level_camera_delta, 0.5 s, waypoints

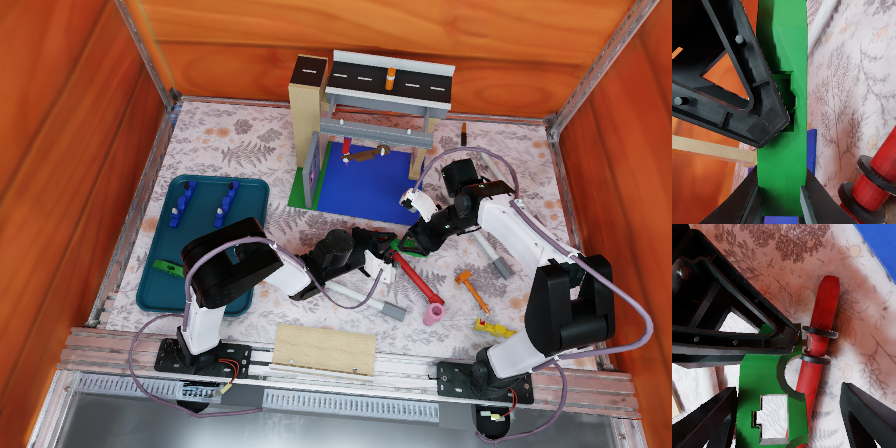R 177 833 401, -56 83 4, 58 35 74, 57. L 141 851 410, 84 25 48, 2 87 -49, 18. Camera 940, 1 88 47, 100 -2 0

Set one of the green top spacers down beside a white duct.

R519462501500500502501 L497497501497501501482
